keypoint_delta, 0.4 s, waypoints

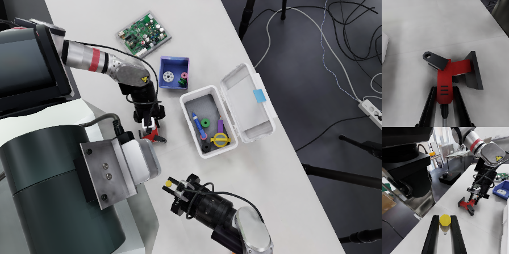R -63 694 -69, -84 33 43, 51 20 84, 18. L -152 892 147, 12 77 -63, -98 0 -19, 26. Camera 918, 0 99 15, 100 0 0

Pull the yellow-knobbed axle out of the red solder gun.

R500500500509504515491497485 L502500499486500499512500505
